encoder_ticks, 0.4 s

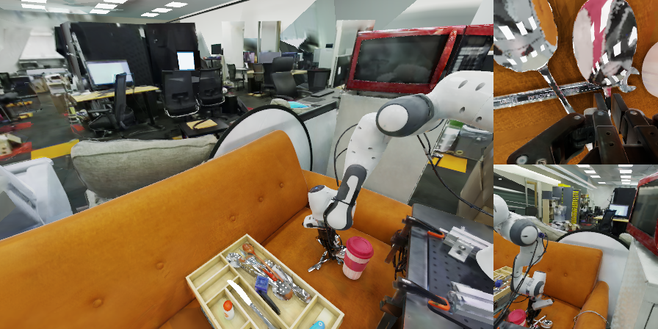R joints -24 81 8 -97 -27 153 -54, 394 -92 75, -37 6 -93, -79 51 34, 12. Camera 324 594 907, 55 -68 -50, -79 -61 -3
1775,2966,2135,944,1735,3793,1429,12

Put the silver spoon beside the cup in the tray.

1772,2947,2138,931,1737,3786,1429,0
